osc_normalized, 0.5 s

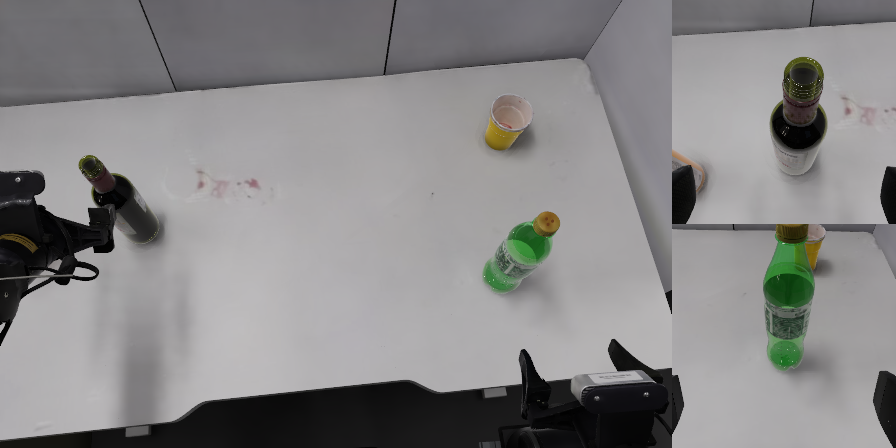R 104 -311 240, 86 0 -51, 1 -100 2, 99. L 336 287 249, 68 -4 -73, -6 -100 -1, 99. Camera 18 -27 925, 38 -3 -93, -9 -100 0

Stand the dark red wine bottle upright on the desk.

[0.000, 0.000, 0.000, 0.000, 0.000, 0.000, -1.00, 0.066, -0.018, -0.020, -0.001, 0.009, -0.005, -1.00]
